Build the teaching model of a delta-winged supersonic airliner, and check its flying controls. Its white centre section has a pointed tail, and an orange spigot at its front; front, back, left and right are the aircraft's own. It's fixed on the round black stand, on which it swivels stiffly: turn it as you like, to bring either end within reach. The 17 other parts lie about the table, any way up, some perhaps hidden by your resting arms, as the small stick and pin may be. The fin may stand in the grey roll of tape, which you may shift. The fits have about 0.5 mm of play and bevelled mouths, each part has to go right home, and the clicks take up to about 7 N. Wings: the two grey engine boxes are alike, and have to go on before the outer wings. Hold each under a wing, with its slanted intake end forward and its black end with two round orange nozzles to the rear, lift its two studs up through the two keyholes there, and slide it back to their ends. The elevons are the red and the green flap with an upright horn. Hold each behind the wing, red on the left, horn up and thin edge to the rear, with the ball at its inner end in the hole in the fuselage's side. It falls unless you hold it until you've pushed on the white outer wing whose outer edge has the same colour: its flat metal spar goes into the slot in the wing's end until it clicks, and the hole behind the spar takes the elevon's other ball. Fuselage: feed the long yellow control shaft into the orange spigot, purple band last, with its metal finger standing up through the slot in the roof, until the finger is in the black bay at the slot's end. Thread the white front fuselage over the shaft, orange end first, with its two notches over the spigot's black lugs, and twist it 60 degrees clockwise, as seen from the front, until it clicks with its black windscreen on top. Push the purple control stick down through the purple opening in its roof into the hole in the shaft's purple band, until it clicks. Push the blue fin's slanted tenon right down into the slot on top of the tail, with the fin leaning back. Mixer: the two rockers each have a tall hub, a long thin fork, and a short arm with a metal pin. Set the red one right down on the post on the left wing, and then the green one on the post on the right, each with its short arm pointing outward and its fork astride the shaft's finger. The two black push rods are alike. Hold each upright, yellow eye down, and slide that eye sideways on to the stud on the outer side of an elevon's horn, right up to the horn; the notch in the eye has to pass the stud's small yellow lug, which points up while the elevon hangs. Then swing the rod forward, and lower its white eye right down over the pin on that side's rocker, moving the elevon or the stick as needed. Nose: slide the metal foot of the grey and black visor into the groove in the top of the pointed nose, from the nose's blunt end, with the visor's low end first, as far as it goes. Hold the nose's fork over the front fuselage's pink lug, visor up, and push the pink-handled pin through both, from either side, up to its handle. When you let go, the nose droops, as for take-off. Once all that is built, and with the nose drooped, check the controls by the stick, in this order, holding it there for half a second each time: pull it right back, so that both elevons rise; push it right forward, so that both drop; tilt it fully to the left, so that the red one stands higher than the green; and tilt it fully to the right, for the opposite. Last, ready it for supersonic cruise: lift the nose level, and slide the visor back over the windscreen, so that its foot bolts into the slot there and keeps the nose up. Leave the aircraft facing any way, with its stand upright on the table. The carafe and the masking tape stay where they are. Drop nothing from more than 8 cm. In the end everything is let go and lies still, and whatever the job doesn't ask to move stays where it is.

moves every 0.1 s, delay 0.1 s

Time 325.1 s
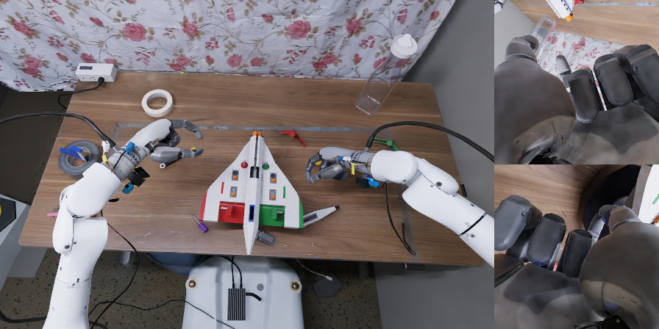C565 R545697332447579469490459410000e623623237 L464659342583555508484510598030e411679220

R492496494528487490500e507495475 L431486529499485468500
R491497492522490492500 L439487525500486470500
R492499490516492494500 L445487522501487473500
R493498492515493495500 L457489517502490479500
R493498492514493496500 L464490514502491483500
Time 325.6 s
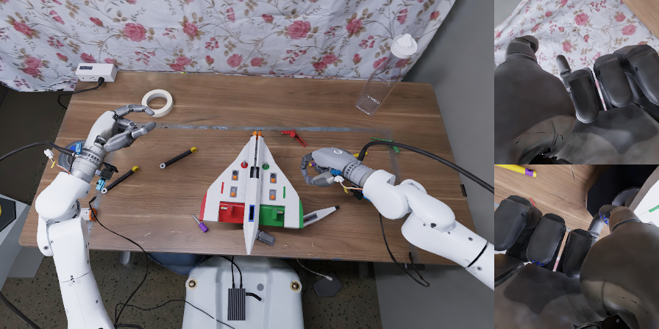C565 R542693331464593498503499400000e626622227 L437653353596510527471522593030e424684221

R492499489515492496500 L475492509501494488500
R492499487516492496500 L483495506501496491500
R490499483516491496500 L491497504501498496500
R489499480516490496500 L496500502
R487497474517490497500e500508473
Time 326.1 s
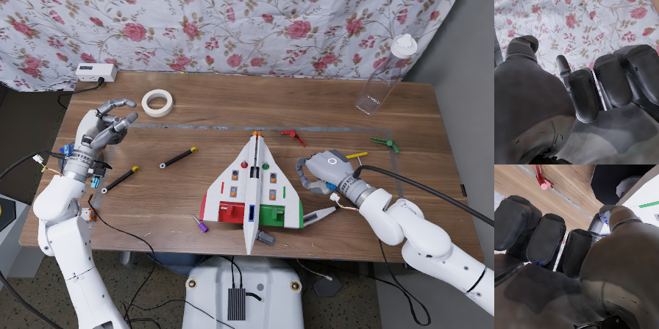C565 R538689328470593523520530407000e625626216 L430651356594497533469525592030e428685223

R486497470517489497500e499521464
R481496457519488500500
R478492448521487502500
R473497439516489503500e488528440
R470502437512492503500e486522445
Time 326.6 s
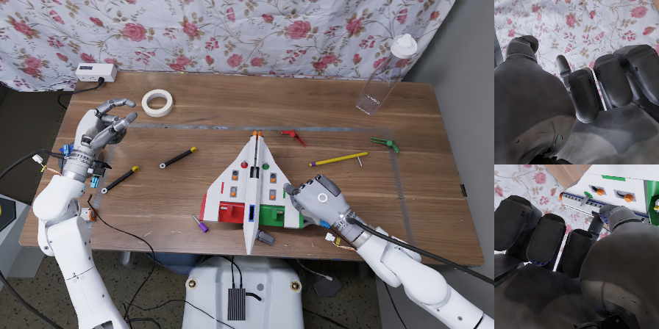C565 R527684307466580549541560431000e623635198 L429651356594497533469524592030e428685223

R468506445508496503500
R468512452504498502500
R476517468
R483519481499499502500
R491521494
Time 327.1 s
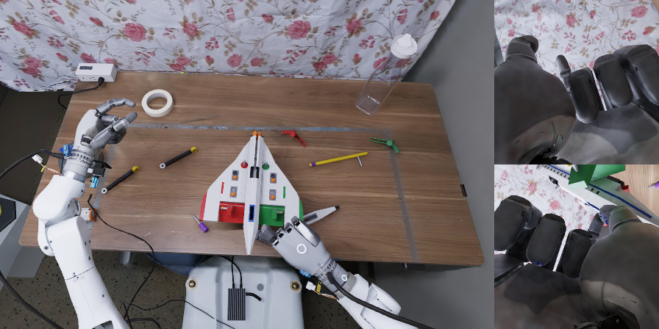C565 R514689288461574555543567440000e619641185 L429651356594497533469524592030e428685223

R495523499
R497519501
R497515502
R498508502
R499503501
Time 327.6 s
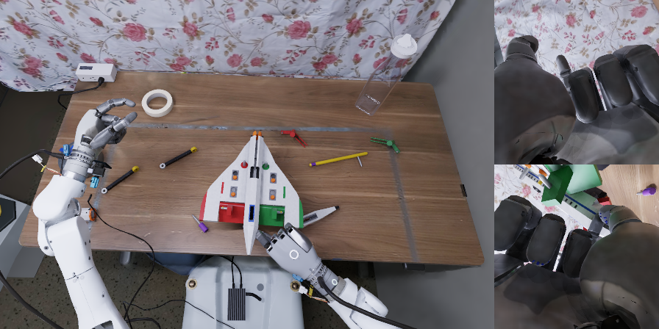C565 R512698288461575554543567439000e616647185 L429651356594497533469524592030e428685223

hold
hold
R495500501
R490500501
R486499501
R484499501499499499500
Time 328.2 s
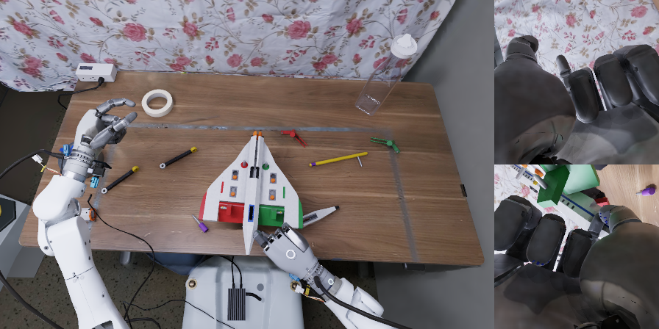C565 R510698288462575554543567439000e615650186 L429651356594497533469524592030e428685223

R479499501498498497500
R475499501498498495500
R469499502498497494500
R465499503497495494500
R462499505497494494500
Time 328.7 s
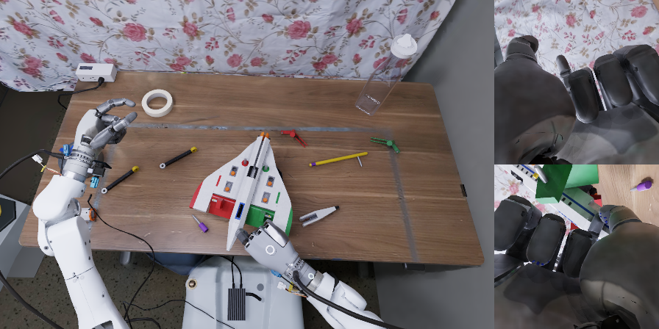C565 R498697290467580550551560438000e610659192 L429651356594497533469524592030e428685223

R461499507498493494500
R461500509499494494500
R462500511501495495500
R463500514500496495500
R465500516500496495500
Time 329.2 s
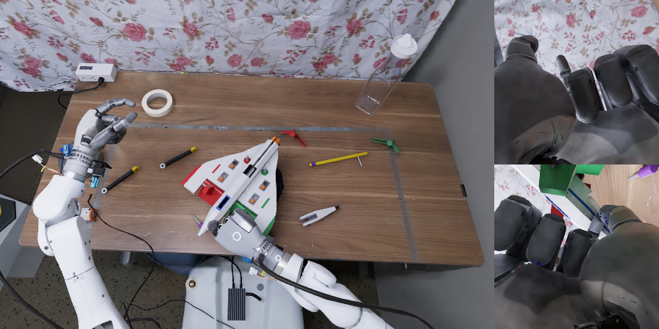C565 R481698296472584547561553442000e598673206 L429651356594497533469524592030e428685223

R467500519500496494500
R468500521499497493500
R470500524497497492500
R471500525496496492500
R476499529494496490500
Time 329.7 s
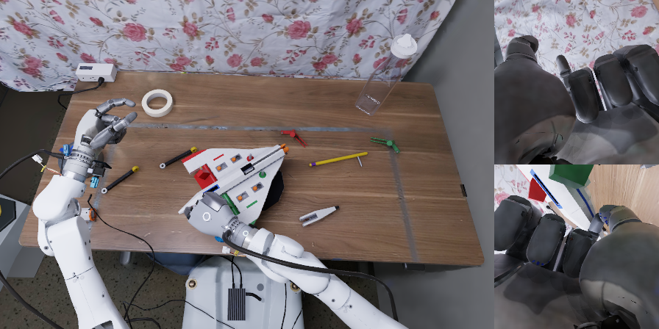C565 R467698307480589542570542443000e582680226 L429651356594497533469524592030e428685223

R479498531492496489500
R482497536493496489500
R484497538494496489500
R487497539496497489500
R489498540497497489500
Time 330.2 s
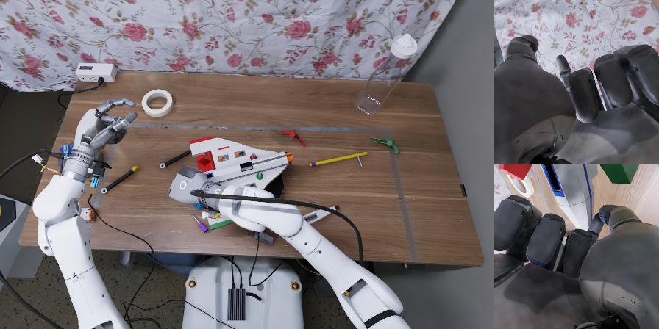C565 R458698321494596527580521444000e567675251 L429651356594497533469524592030e428685223

R492498541499498492500
R495497543500499494500
R498497540500500496500
R500497540500500497500
R502497536500499498500
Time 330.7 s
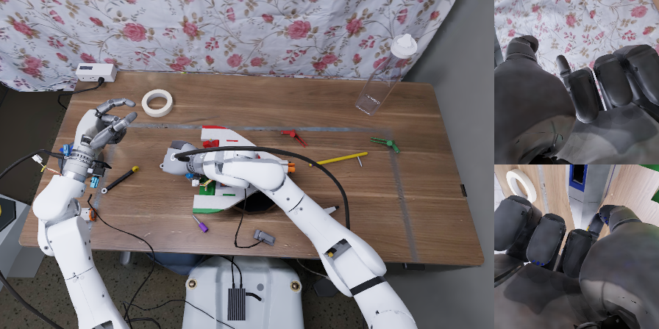C565 R455698339502597524584512447000e558663267 L429651356594497533469524592030e428685223

R504497533
R504497524501500498500
R503497516
R501497506
R499497500
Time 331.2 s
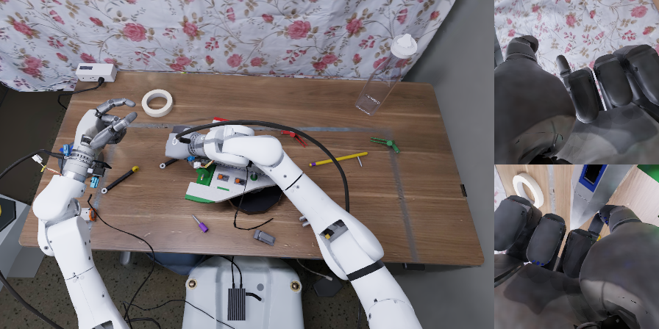C565 R456698347504597524585510448000e555657273 L429651356594497533469524592030e428685223

R499497499
hold
hold
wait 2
R501491501
R501482501
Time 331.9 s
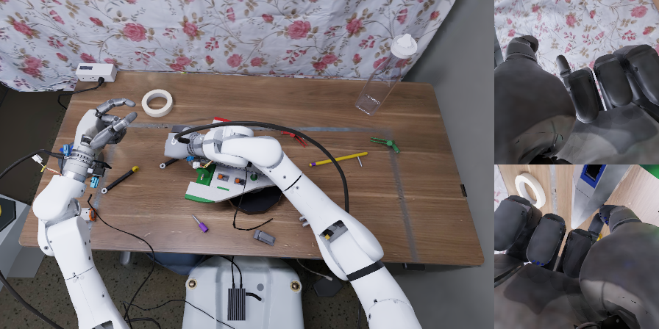C565 R456697346504597524584509447000e555656274 L429651356594497533469524592030e428685223

R501470502
R502463502500500501500
R521469508496503501500
R539478514493507502500
R561490523492511501532
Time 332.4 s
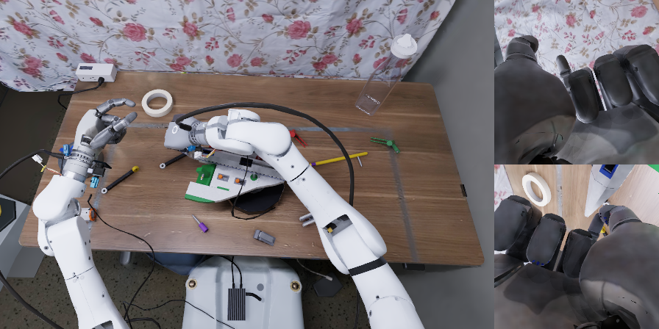C565 R463684348504598518582507443000e559654275 L429651356594497533469524592030e428685223

R569497523492512502532
R572505522494513502521
R572511520495513501500
R570516517495513501500
R570518516495513501500e537501486
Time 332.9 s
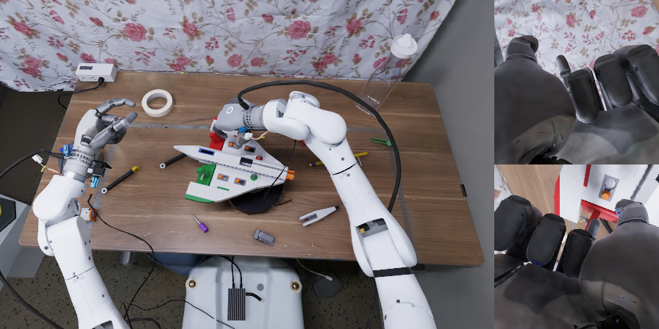C565 R497686357503600506568503427029e574655271 L429651356594497533469524592030e428685223

R571519513496513502500e538501484
R573520512497513501500
R572521509497512501500
R570521507498512501500
R571522506499512500500
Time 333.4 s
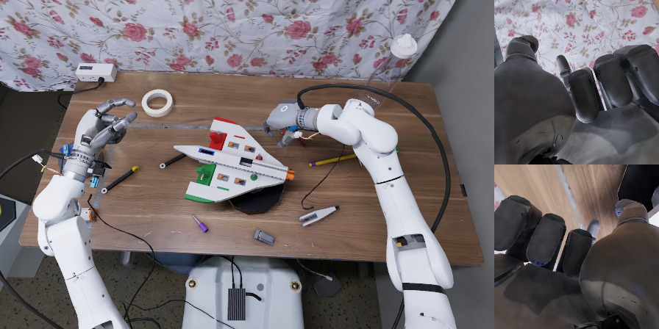C565 R531695363501600501551501414029e590656262 L429651356594497533469524592030e428685223

R572523504499512500500
R572524503499512500500
R572525503500512500500
R569527502502511501500
R567529501503511501500
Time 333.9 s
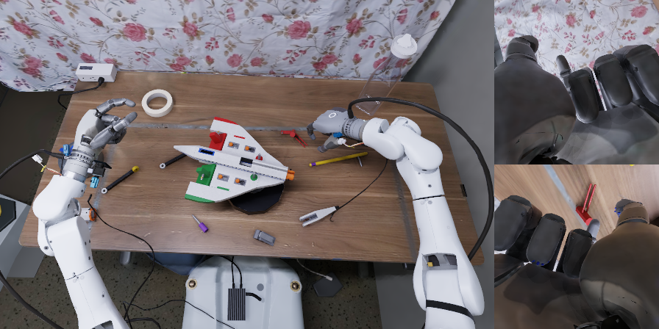C565 R565706365500600503533503406029e600656253 L429651356594497533469524592030e428685223

R558530500502509500500
R549529500502507500500
R530528500502505501500
R518528499501503501500
R506524499
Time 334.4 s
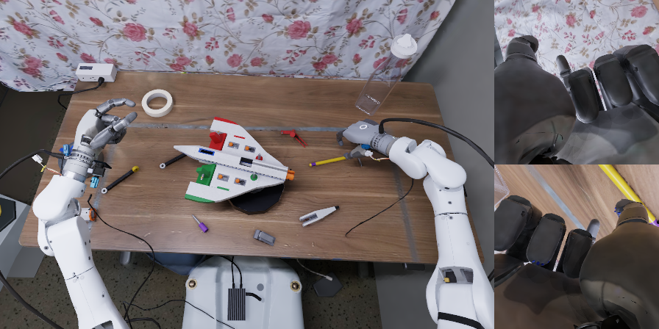C565 R586719366500600508522508403029e604656248 L429651356594497533469524592030e428685223

R500519499
R497509500
R498502500
hold
hold
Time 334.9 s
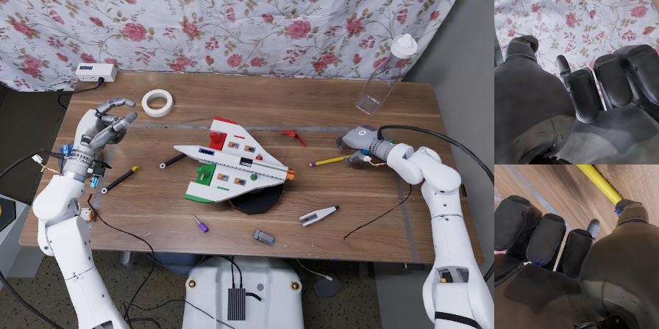C565 R586724365500600508522508403029e603657249 L429651356594497533469524592030e428685223

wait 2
R497508501
R495515501500499499500
R494523500
R495524500
R498520500
R499514501
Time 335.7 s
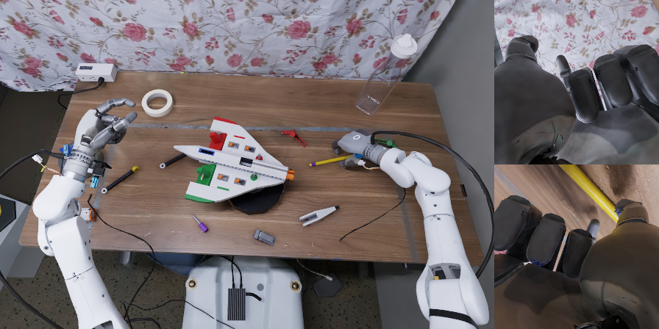C565 R585733366501600508523507403029e601657250 L429651356594497533469524592030e428685223

R499506501499500500493
R499502501499500500493
R499502500
hold
hold
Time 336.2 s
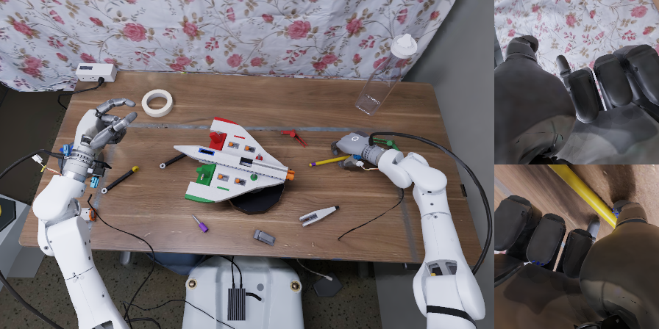C565 R585734366500600507523507403025e600657252 L429651356594497533469524592030e428685223

hold
R499502499500500500492
R499503499500500500492
R499504499500500500492
R500504500
R500503500
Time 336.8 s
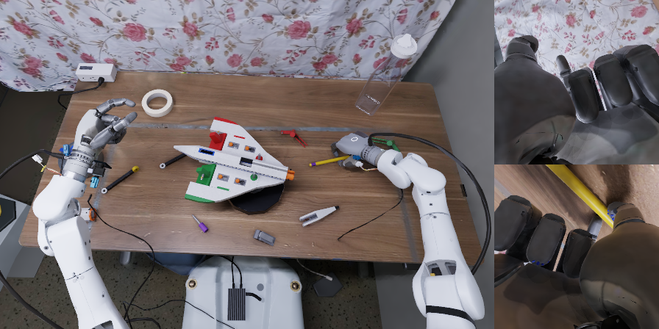C565 R584735366500600507523507403011e600657252 L429651356594497533469524592030e428685223

R500502499
R500501499500500500489
R500501499500500500489
R501501499500500500494
R501501499500500500494
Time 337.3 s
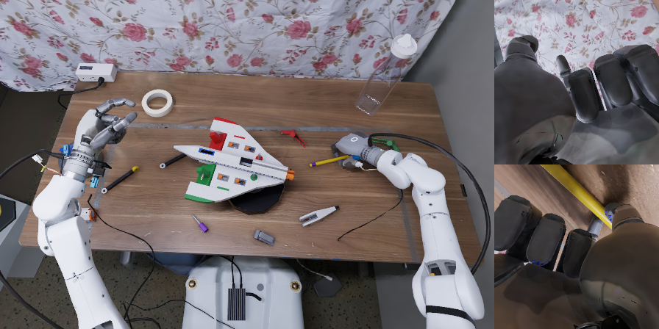C565 R584735366500600507523507403009e600658252 L429651356594497533469524592030e428685223

R501501499500500500494
R501497499
R501494499
R501484500
R501475502
R502471504
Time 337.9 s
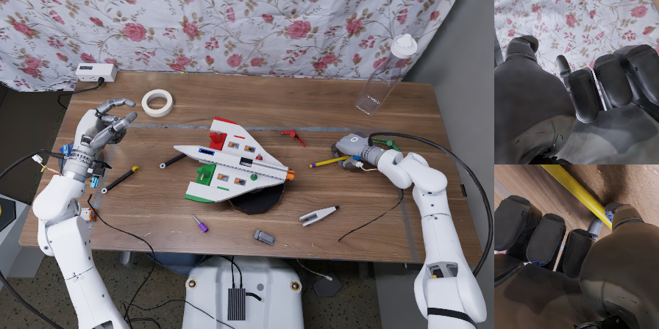C565 R584731365500600506524506403009e601657250 L429651356594497533469524592030e428685223

R502472503
R502482503
R502491503
R502497502
R502497502
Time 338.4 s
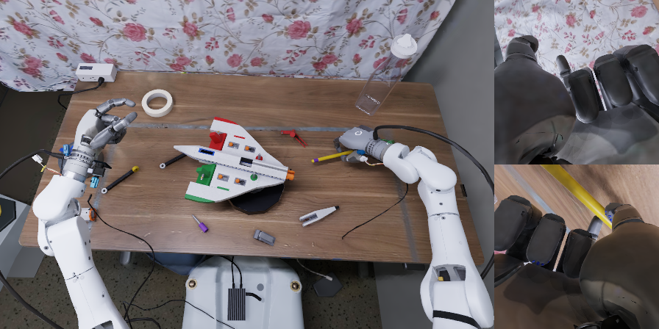C565 R584725366500600507524507403009e603657249 L429651356594497533469524592030e428685223

R501497502
R501497502
R501497502
R501497501
R501498501
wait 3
R493495498500499503494 L509498498502503501500
R486489497501499505494 L518495495504506503500
